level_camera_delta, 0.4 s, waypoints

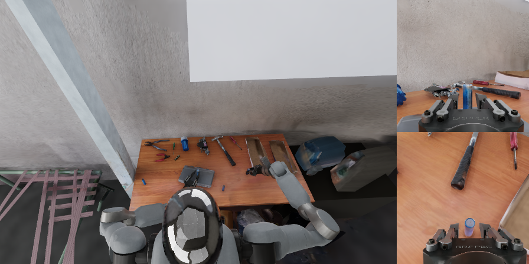R 354 1203 675, -36 82 45, 78 0 63, 35. L -14 1171 644, 50 -1 87, 87 0 -50, 30. Camera 1256, 0 75 66, 100 1 0

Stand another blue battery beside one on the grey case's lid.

R499503501500500500465 L500501499500500500501
